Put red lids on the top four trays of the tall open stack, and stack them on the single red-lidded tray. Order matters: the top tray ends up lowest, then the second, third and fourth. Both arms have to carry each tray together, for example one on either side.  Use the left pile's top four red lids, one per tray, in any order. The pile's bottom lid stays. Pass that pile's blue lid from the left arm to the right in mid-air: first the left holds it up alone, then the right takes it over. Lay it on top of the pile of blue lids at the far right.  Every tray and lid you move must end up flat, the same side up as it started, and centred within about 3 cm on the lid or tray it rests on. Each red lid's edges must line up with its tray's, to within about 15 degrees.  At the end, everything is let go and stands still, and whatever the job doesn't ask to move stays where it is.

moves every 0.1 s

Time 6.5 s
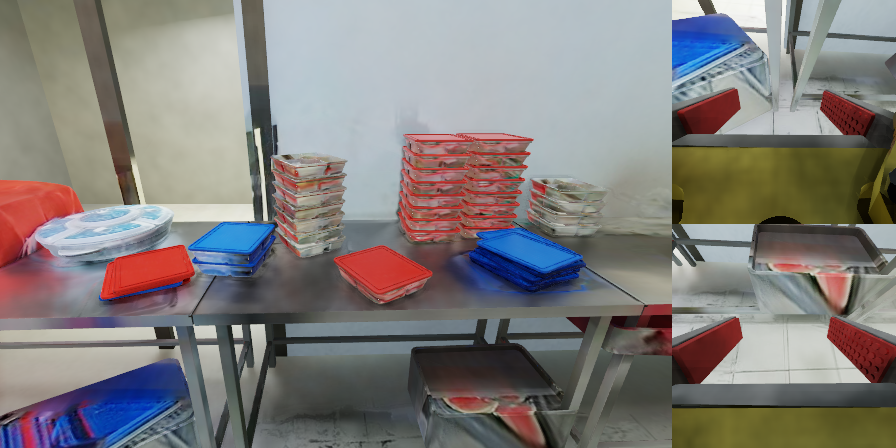C521 R605711379503569572600495501085e609650239 L397707382503566575600496500085e389651239 E500524

B500500501 E500643
R501497502 L499504498 E500643
R501497502 L499504498 E500597
R501498501 L500502499 E500527
hold
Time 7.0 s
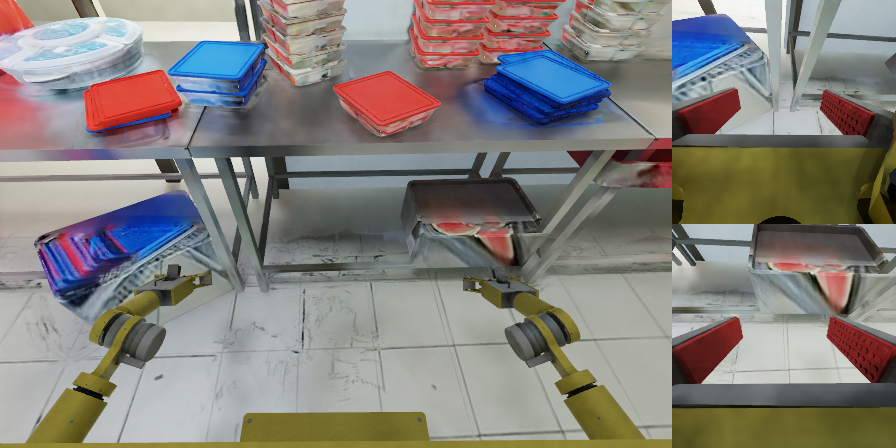C550 R606706373503569572600495501085e610646233 L398703375502566575600496500085e391646232 E500549

hold
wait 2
R500493500e500493500 L500494499e500493499
R500486500e500486500 L500487499e500486499
R500482500e500482500 L500483500e500482500
R500482500e500482500 L500482500e500482500
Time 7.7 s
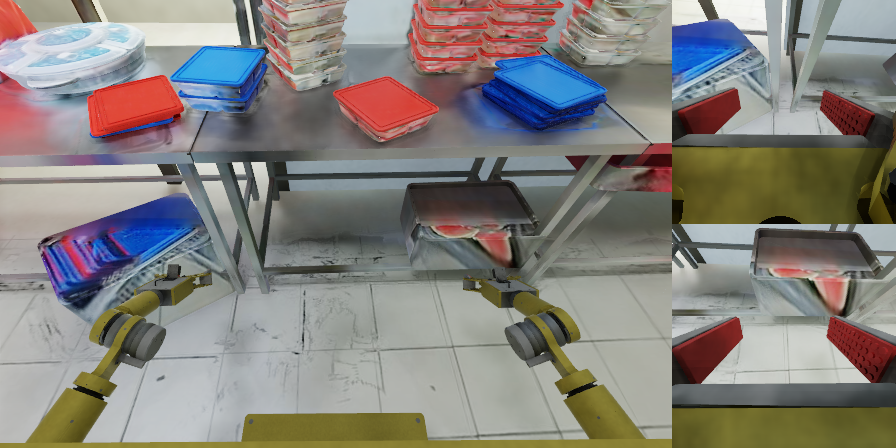C549 R608701375503569572600495501085e612641235 L400698377502566575600497500085e392641235 E500549

R500482500e500482500 L500482500e500482500
R500482500e500482500 L500482500e500483500
R500483500e500483500 L500482500e500483500
R500483500e500482500 L500482500e500482500
R500482500e500482500 L500483500e500482500
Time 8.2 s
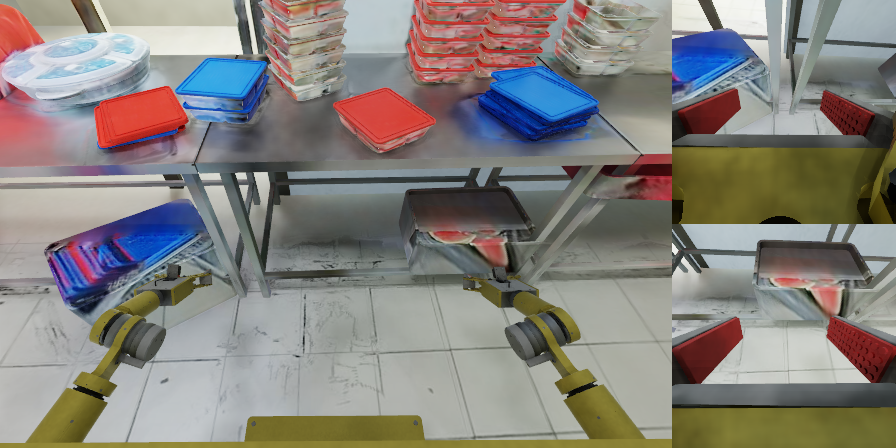C549 R607703372503569572600495500085e611643232 L399700375503566575600497500085e391644233 E500549

R500482500e500482500 L500483500e500482500
R500482500e500482500 L500482500e500482500
R500482500e500482500 L500482500e500482500
R500482500e500483500 L500483500e500483500
R500483500e500483500 L500483500e500483500
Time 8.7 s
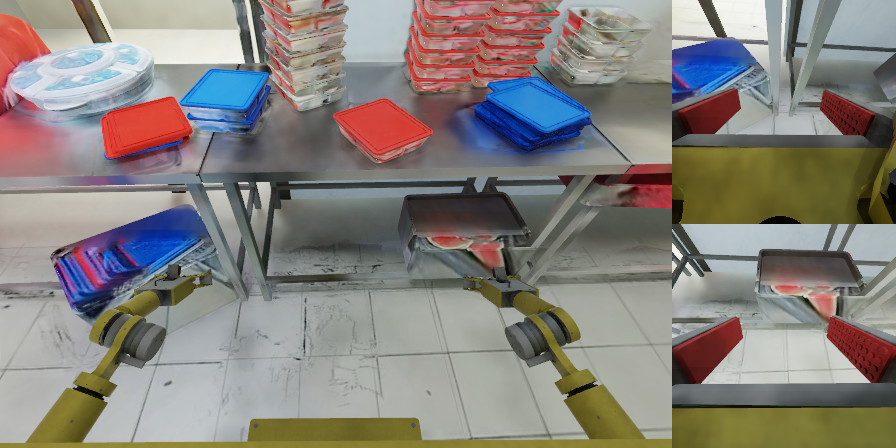C549 R606700378502569572600495502085e611641238 L398698378501566575600497501085e392641235 E500549

R500483500e500482500 L500482500e500482500
R500482500e500482500 L500482500e500482500
R500482500e500482500 L500482500e500482500
R500482500e500482500 L500482500e500482500
R500482500e500482500 L500482500e500482500
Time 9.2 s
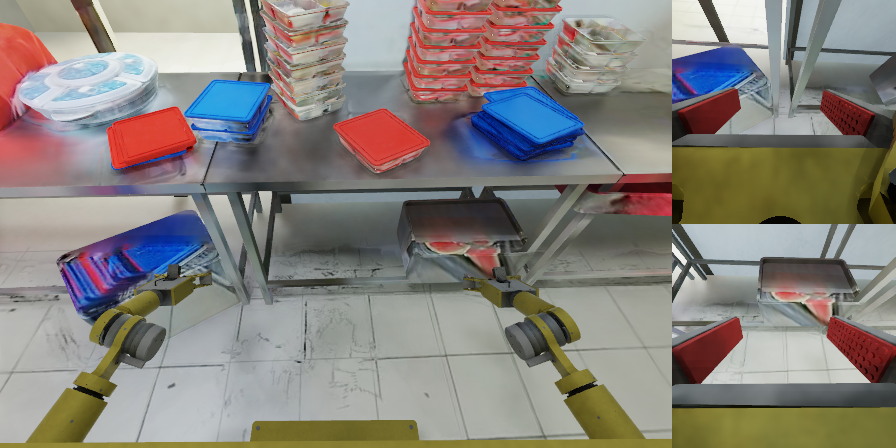C549 R605703374503569572600495500085e608643234 L397700377503566575600497499085e388643235 E500549

R500482500e500483500 L500482500e500483500
R500482500e500482500 L500483500e500482500
R500483500e500482500 L500483500e500482500
R500482500e500482500 L500482500e500482500
R500482500e500482500 L500482500e500482500
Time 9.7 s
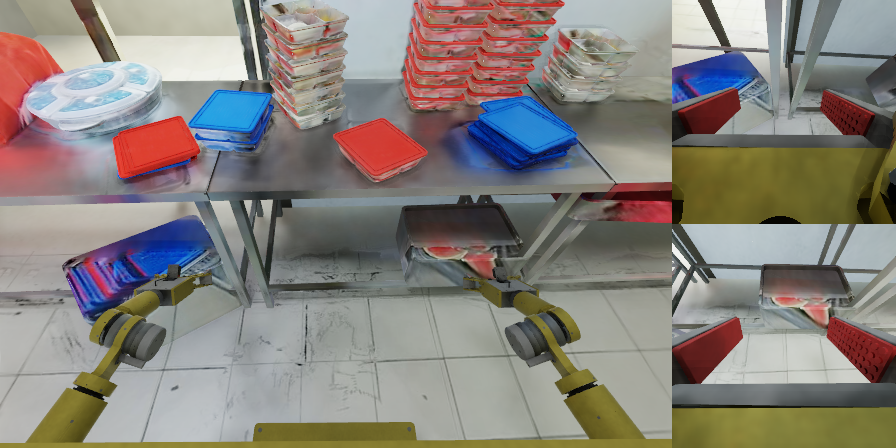C549 R608701378502569572600495502085e613641238 L400698378502566575600497501085e393642236 E500549

R500483500e500482500 L500482500e500482500
R500483500e500483500 L500482500e500483500
R500482500e500483500 L500482500e500483500
R500482500e500482500 L500482500e500482500
R500482500e500482500 L500483500e500482500
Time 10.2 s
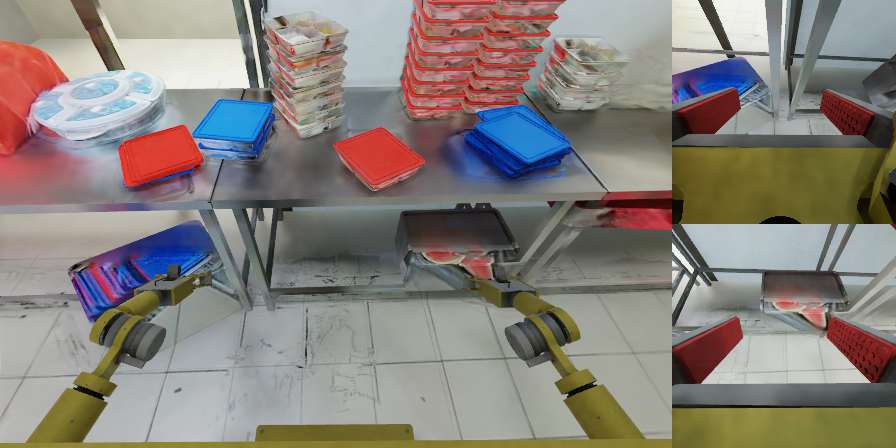C549 R606702374503569572600495500085e609642234 L398699377503566575600497500085e390642235 E500549

R500482500e500482500 L500483500e500482500
R500482500e500482500 L500482500e500482500
R500482500e500482500 L500482500e500482500
R500482500e500482500 L500482500e500482500
R500483500e500483500 L500482500e500483500
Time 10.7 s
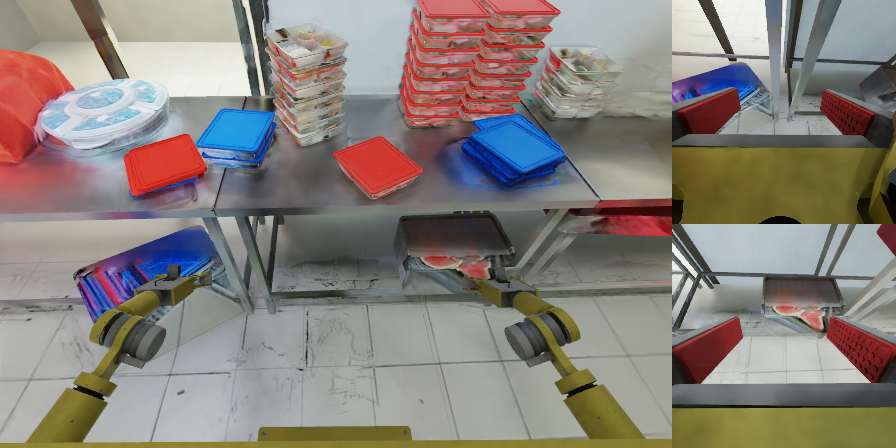C549 R605708377503569572600495500085e608647237 L397705380503566575600497500085e388648238 E500549

R500483500e500483500 L500483499e500483499
R500482500e500482500 L500483500e500482500
R500482500e500482500 L500482500e500482500
R500482500e500482500 L500482500e500482500
R500482500e500482500 L500482500e500482500
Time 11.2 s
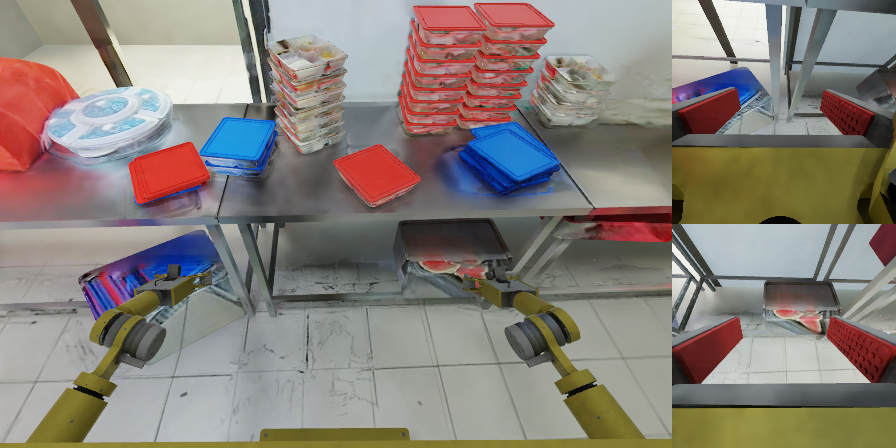C549 R607699376502569572600495502085e612639236 L399696377502566575600497501085e392639234 E500549

R500482500e500482500 L500482500e500482500
R500483500e500482500 L500482500e500482500
R500482500e500482500 L500482500e500482500
R500482500e500483500 L500482500e500483500
R500486500e500486500 L500485500e500486500
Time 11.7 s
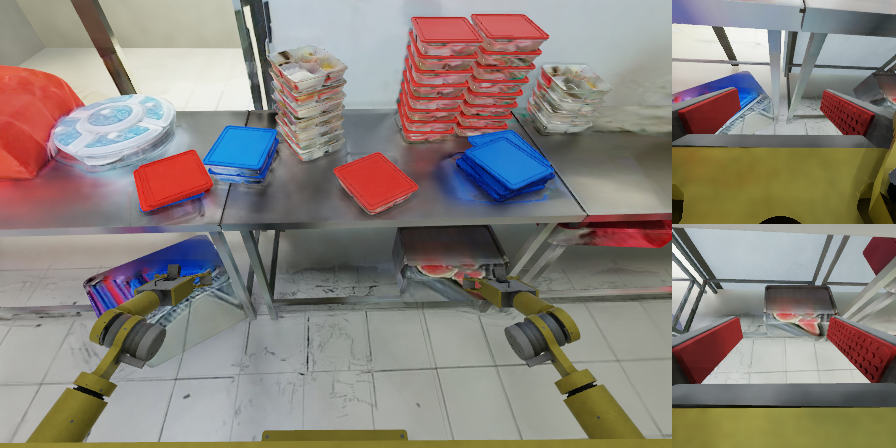C549 R608703377501569572600495503085e614643238 L400700376501566575600497502085e395644234 E500549

R500492500e500492500 L500493500e500492500
R500498500e500497500 Le500497500
Re500499500 Le500499500
Re500499500 Le500499500
Re500499500 Le500499500
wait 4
R500492500e501492500 L500492500e500492500
R500485500e500485500 L500485500e500485500
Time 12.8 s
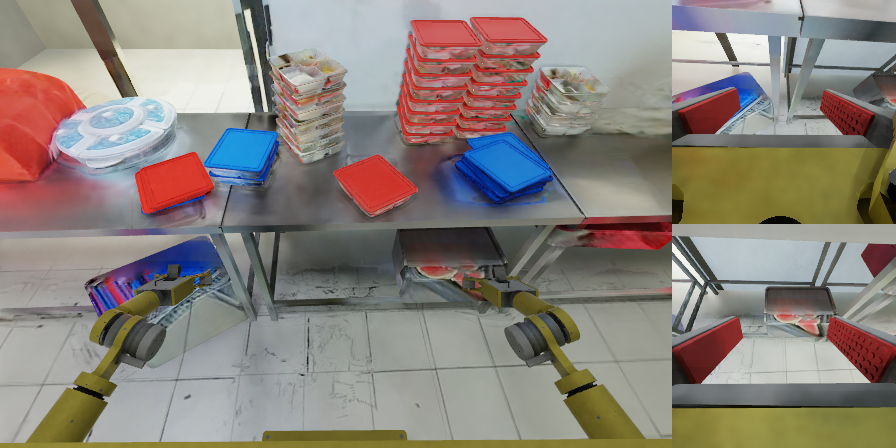C549 R606704373503569572600496501085e611644233 L399701375502566575600497500085e391644232 E500549

R501482500e500482500 L500482500e500482500
R501482500e500483500 L500482500e500483500
R500487500e500487500 L500487500e500487500
R500494500e500494500 L500494500e500494500
Re500497500 Le500497500
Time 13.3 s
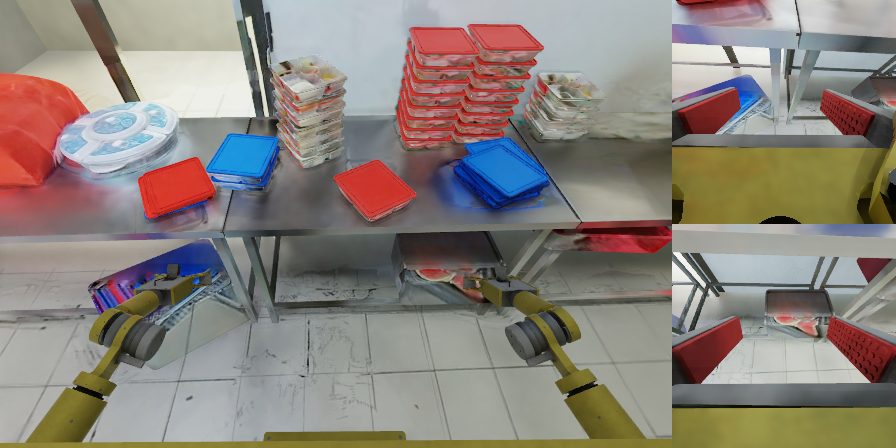C549 R606702375503569572600496501085e611642235 L398699377502566575600497500085e390643235 E500549

Re500497500 Le500497500
Re500497500 Le500497500
Re500497500 Le500497500
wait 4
R499496501501499501460 L497496500500502502460
R497493503503499502460 L494493500500504505460
R495486507506497505461 L486486501501508510460
R493480510509495508480e542491495 L480480501501511514460
R492474513511494511500e555486497 L474475502501514519465
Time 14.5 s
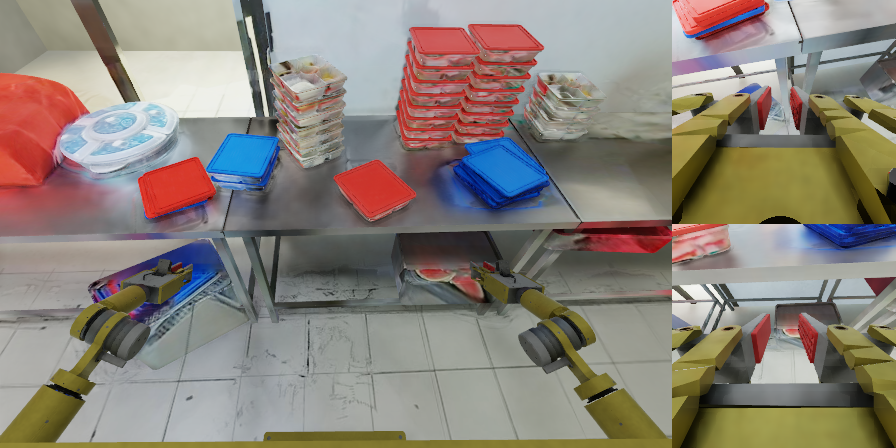C549 R603694380491559580600506506032e622640234 L391692377500566575598515486013e378640236 E500549

R490471514512492513505 L470471502501517522479
R491469515511491515500 L470470502501517522500
R491468515510490516500e556472515 L470471503501515522500
R490467516509489518500 L473473504502513523500
R489469516507488518500 L477474504503511523500
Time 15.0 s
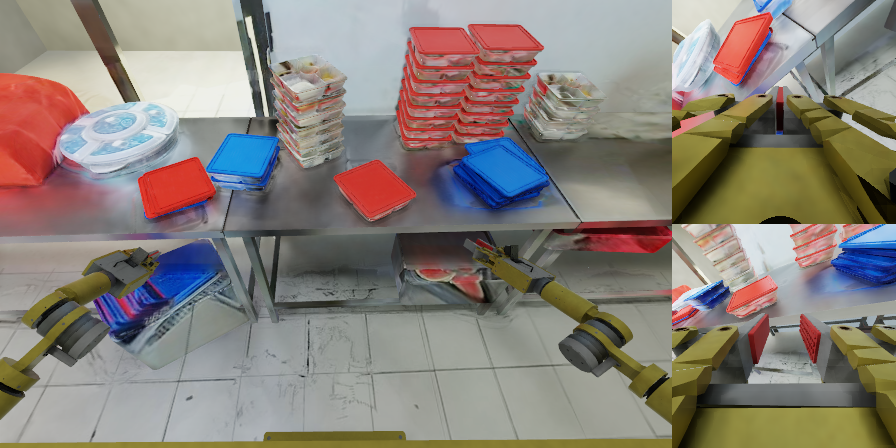C549 R595676388459534585589536528034e649626242 L376678378494564577575554461000e356632239 E500549

R487467517503488519500 L482478504502508522500
R482462519501488520500 L484480505502505522500
R477463519496489519500 L489482506503503521500
R473461521492489519500 L491484506502501521500
R466458522489490519500 L493485506501500521500
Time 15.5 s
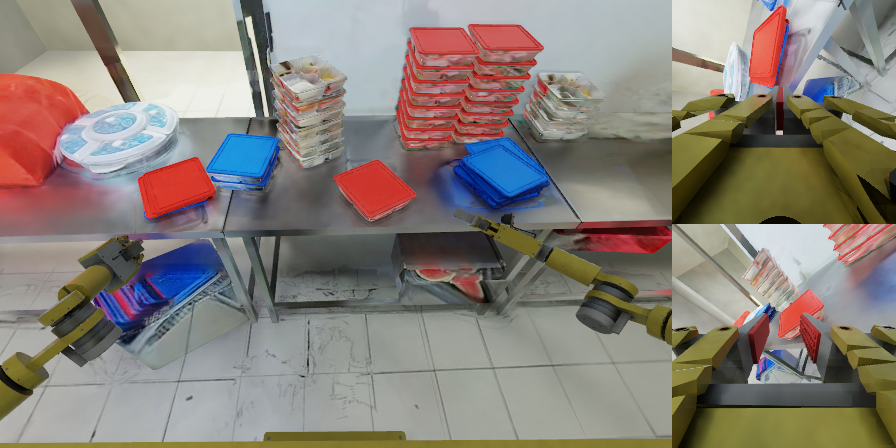C549 R582657398433517572560570539034e662604271 L368667381474554580543581459000e355630244 E500549

R463458522486491517500 L494486505500500519500
R460460522484493514500 L495489504499500515500e505500515
R459459524483495512500e486475535 L497491504499499512500
R454460520481496510500e484477531 L498494503499499508500
R453462519480498508500 L499496502500500505500
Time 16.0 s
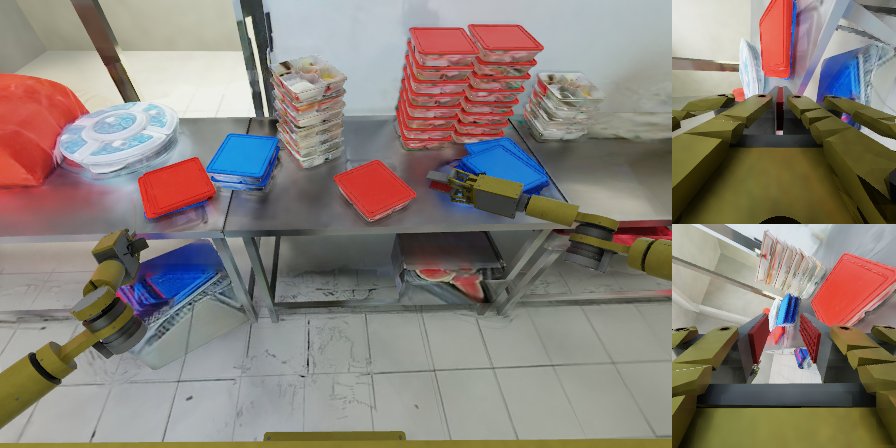C549 R562638408422520559537592516034e657590290 L366663382461548579524588458000e358632250 E500549

R457464518481499506500 L499498501
R460468516483499505500
R467474513487499504500
R475478510490500502500
R483486507494500501500
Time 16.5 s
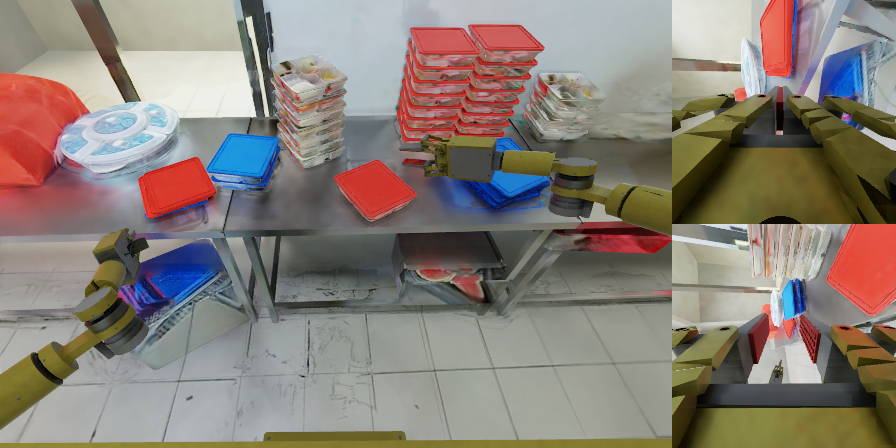C549 R542623416419531551527595486034e646581303 L366663383460547579522588459000e359632251 E500549

R489491505497500501500
R495495502
R499498500
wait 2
B505500501
B510500501
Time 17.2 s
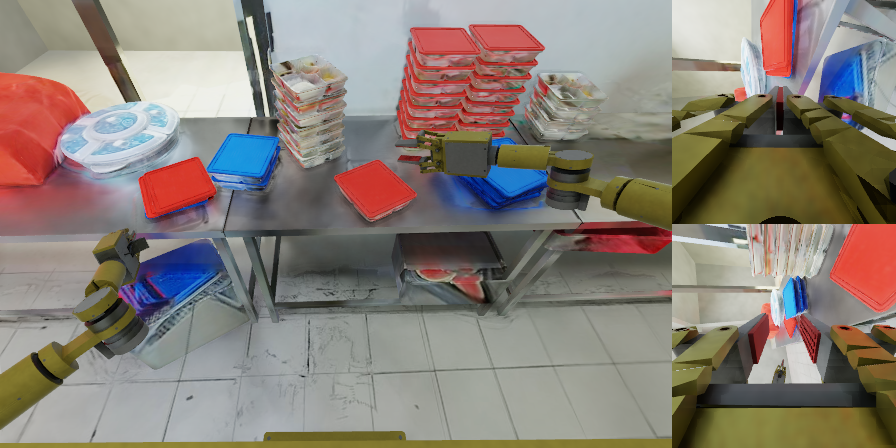C549 R540622417419531550527595484034e644580305 L366663383460547579522588459000e359632251 E500549

B515500502
B518500502
B519500502
B519500502
B519500502
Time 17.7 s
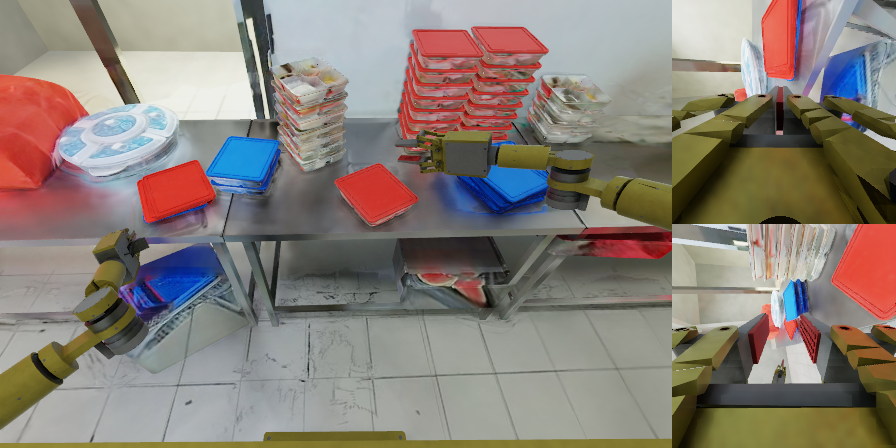C549 R541624420419531549527595484034e646582309 L367665384460547579522588459000e361634252 E500549

B519500502
B519500502
B519500502
B520500502
B520500502
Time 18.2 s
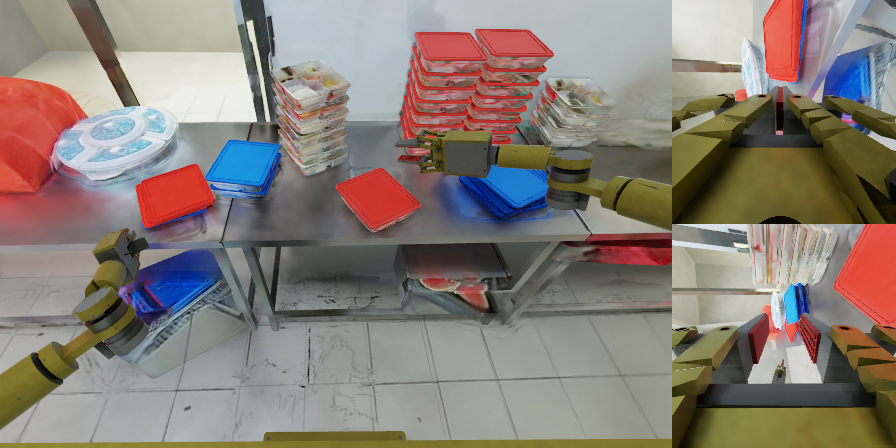C549 R542624421419531550527595484034e647582310 L368664386460547579522588459000e362633254 E500549

B520500502
B519500503
B519500503
B519500502
B519500502
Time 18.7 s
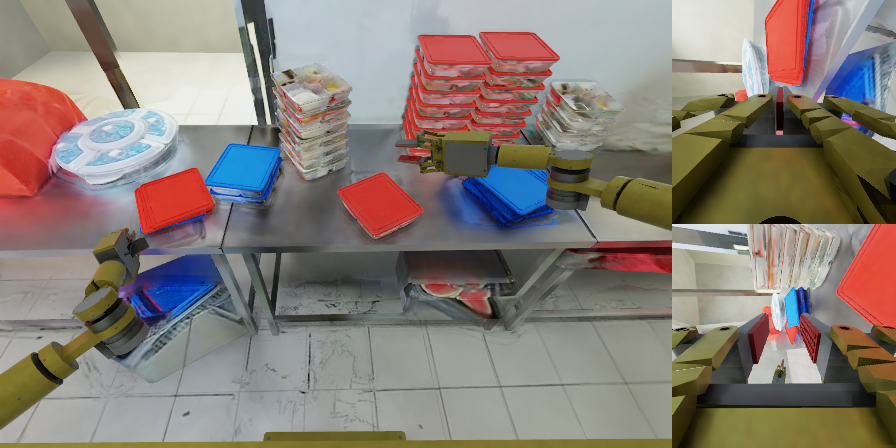C550 R541624415419531550527595484034e644582303 L366665381460547579522588459000e359634249 E500549

B519501502
B519501502
B519501502
B519501502
B519501503
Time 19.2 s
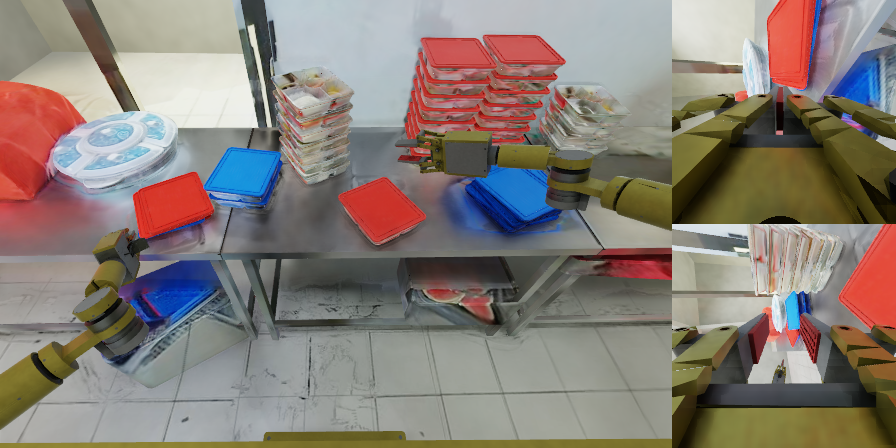C549 R534623420419531550527595484034e639581309 L360664384460547579522588459000e354633252 E500549

B520501503
B520501502
B520501502
B519501502
B519501502
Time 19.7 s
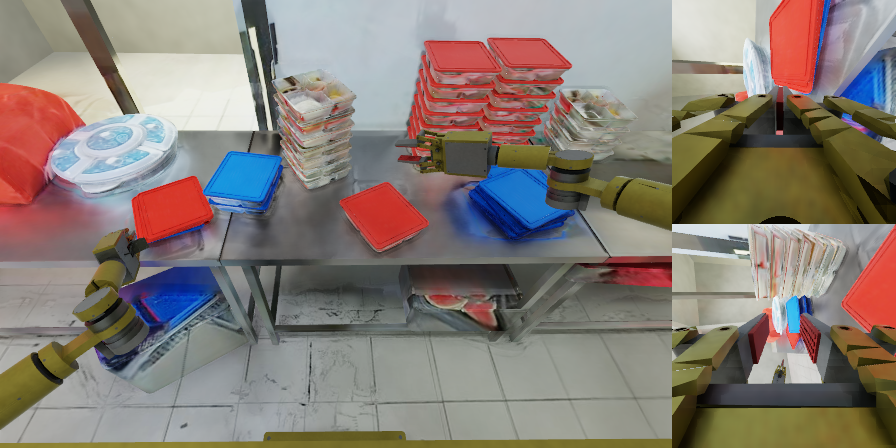C549 R541622417419531550527595484034e646580306 L367663382460547579522588459000e361631250 E500549

B519501502
B519501502
B519501503
B519501503
B519501502
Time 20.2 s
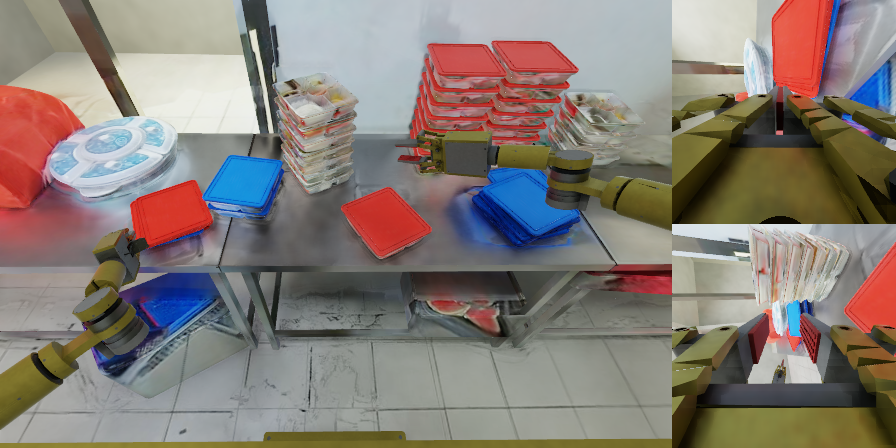C549 R539627415419531549527595484034e644585305 L365668378459547578522588459000e360636246 E500549

B519501502
B519501502
B519501503
B520501503
B520501502
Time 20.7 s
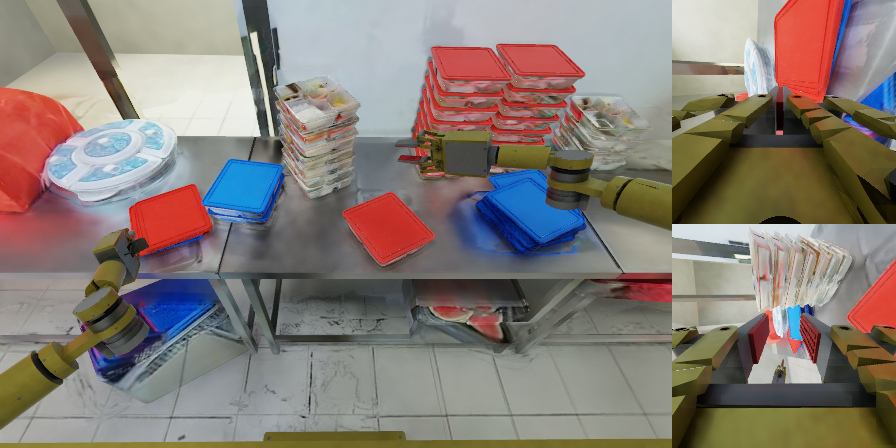C549 R539623417419531549527595484034e644581306 L365664380459547579522588459000e359633248 E500549

B520501502
B519501502
B519501502
B519501502
B519501503
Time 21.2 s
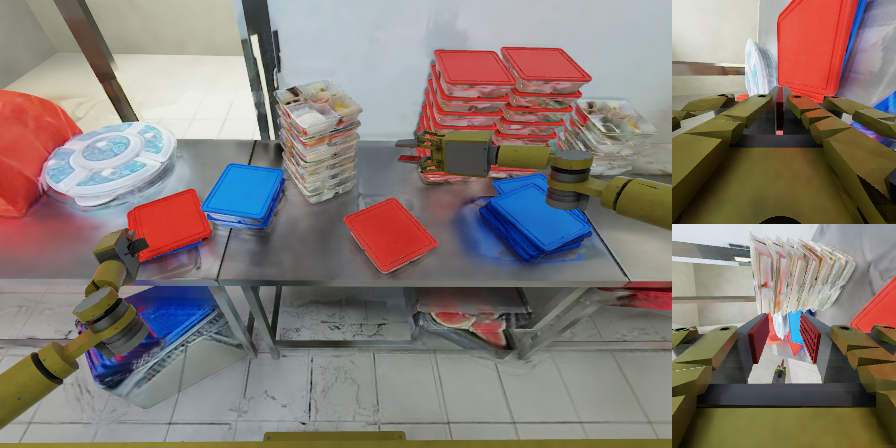C550 R538625412419531550527595484034e641583300 L363665378461547579522588459000e356634246 E500549

B519501503
B519501502
B519501502
B519501502
B520501502
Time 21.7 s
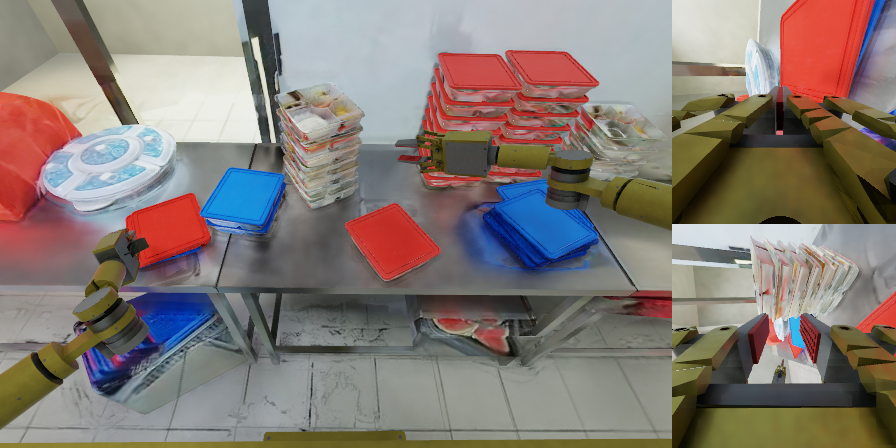C549 R540623418419531550527595484034e644581306 L366664384460547579522588459000e358633252 E500549

B520501502
B520501502
B519501503
B519501503
B519501502
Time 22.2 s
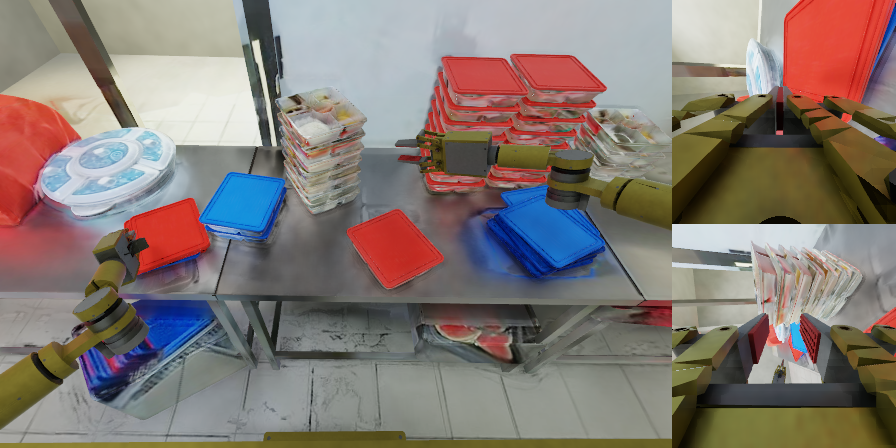C549 R542623417419531549527595484034e647581306 L368663381460547579522588459000e363632249 E500549

B519501502
B519501502
B519501502
B519501503
B519501503
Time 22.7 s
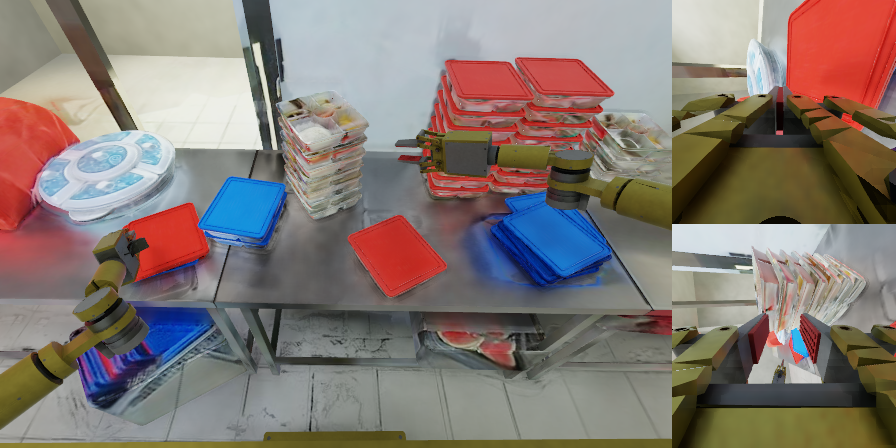C549 R539625418420531551527595484034e642583305 L365665385461547579521588458000e356634253 E500549

B519501502
B519501502
B519501502
B520501502
B520501502
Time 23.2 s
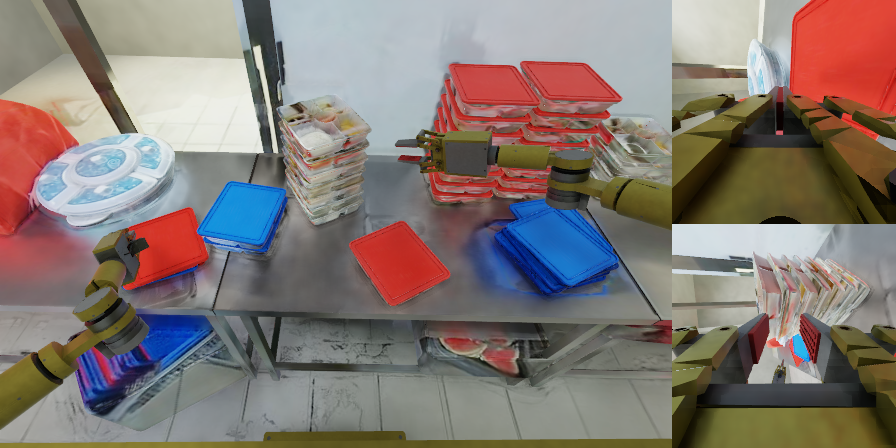C549 R538623418419531549527595484034e642581307 L364664382460547579522588459000e357633250 E500549

B520501502
B519501502
B519501503
B519501503
B519501502
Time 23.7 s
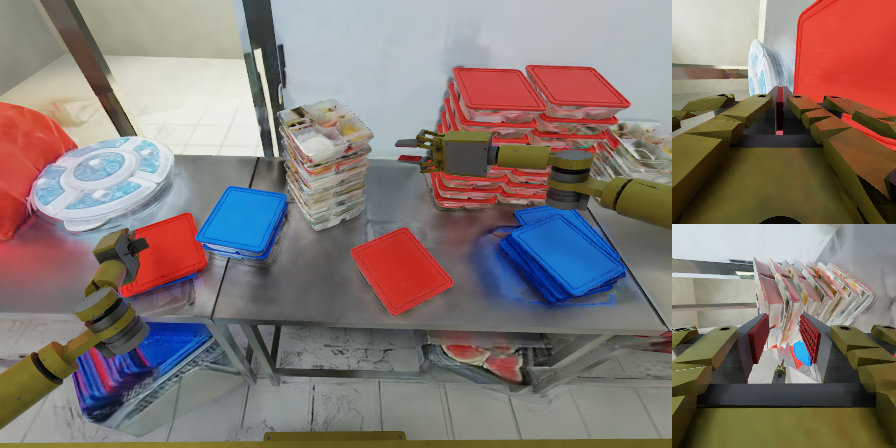C549 R537622421418531549527595484034e643580311 L364663384459547578522588459000e359631251 E500549

B519501502
B519501502
B519501502
B519501503
B520501502
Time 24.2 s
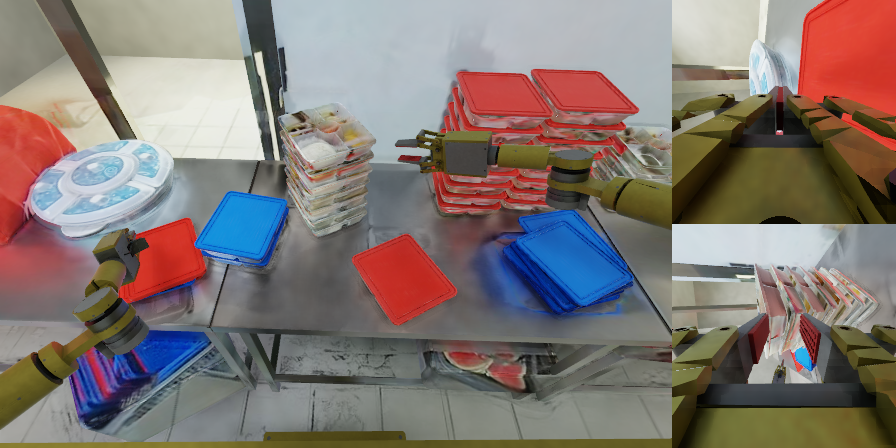C549 R539620416419531550527595484034e643578305 L365660380460547579522588459000e358629248 E500549

B520501502
B520501502
B519501502
B519501503
B519501503
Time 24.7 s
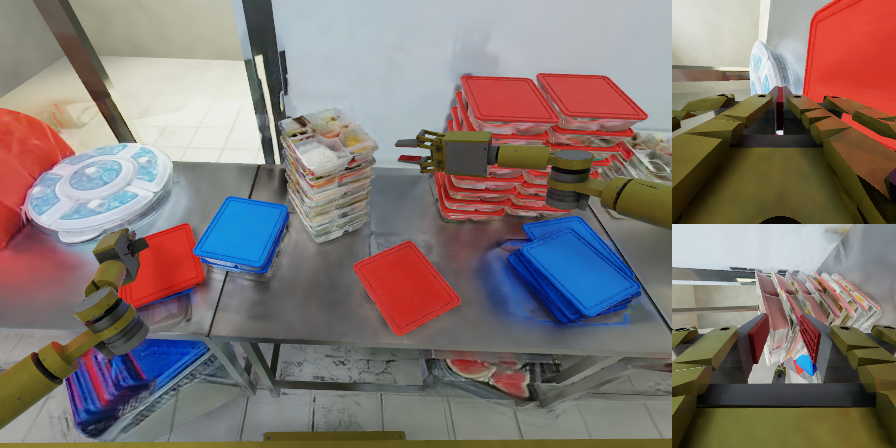C549 R543620421419531550527595484034e647578309 L368661387461547579522588459000e361630255 E500549

B519501502
B519501502
B519501502
B519500502
B520500502
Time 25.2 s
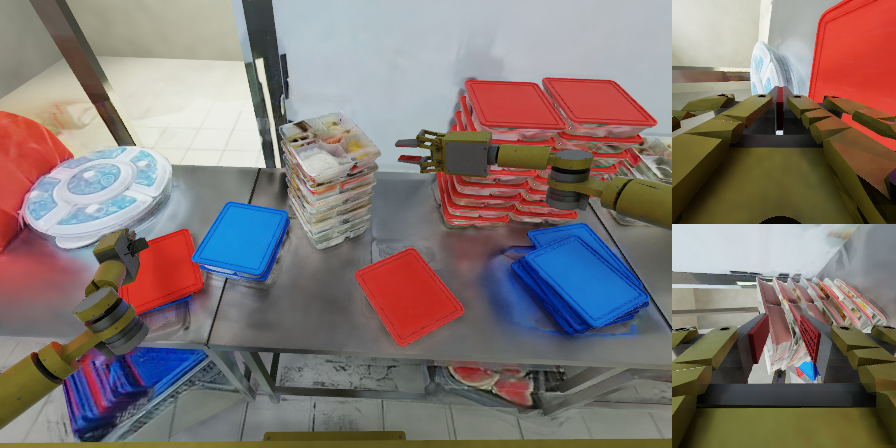C550 R539627416419531550527595484034e644585304 L365668381460547579522588459000e358637249 E500549

B520501502
B520501503
B519501503
B519501503
B519501502
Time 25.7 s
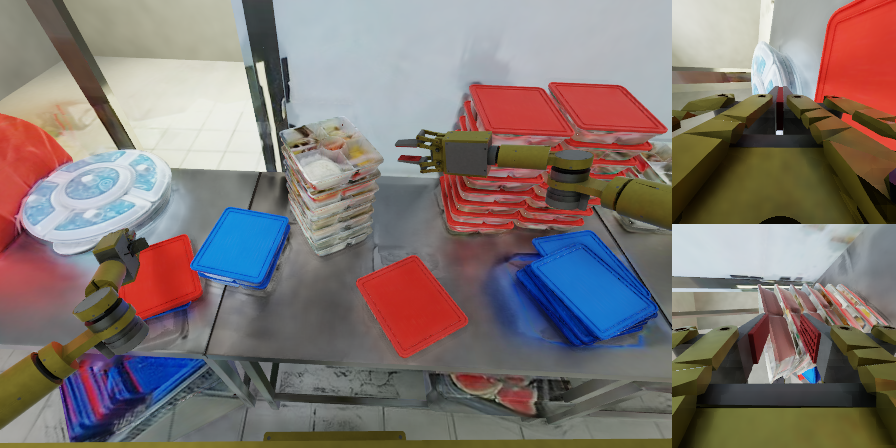C549 R546623417419531549527595484034e651581306 L372663381460547579522588459000e366632249 E500549

B519501502
B519501502
B519501502
B519501502
B520501502
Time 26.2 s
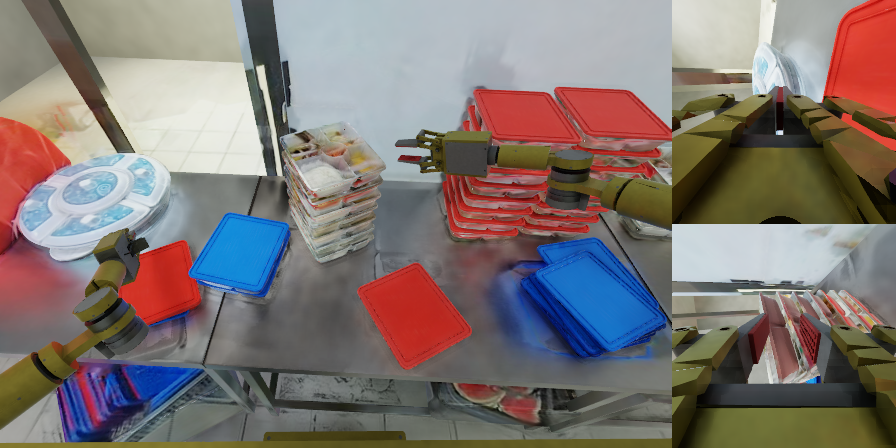C549 R539625415419531549527595484034e644583304 L365666379460547579522588459000e359635247 E500549

B515501502
B510501501
hold
hold
hold
